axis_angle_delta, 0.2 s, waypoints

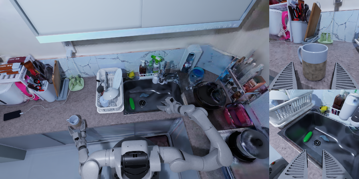R 418 -235 363, 52 42 -74, 64 -77 1, 45. L 321 503 251, 88 42 -22, 43 -90 0, 119. Camera -91 -2 1462, 52 -2 -85, -4 -100 -1

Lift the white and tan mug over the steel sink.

right position: 0.0 0.0 0.0; rotation: -0.29 -0.80 -0.53 0.1; gripper: 4.6
left position: 0.7 0.4 -0.1; rotation: 0.04 0.98 0.20 0.2; gripper: 11.8
